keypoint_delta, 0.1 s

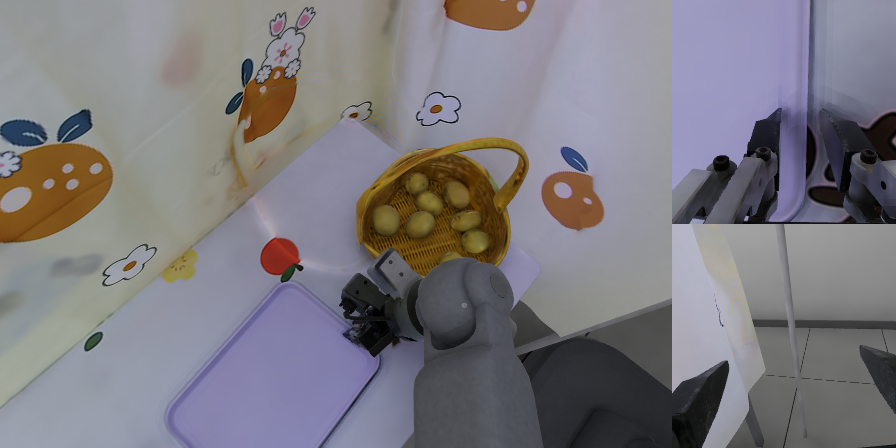R 517 551 504, -85 28 45, 48 1 88, 88. L 22 739 134, -40 91 7, 62 22 76, 26. Camera 753, -1 91 41, 100 1 0

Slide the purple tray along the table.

L500500500503501502498499495
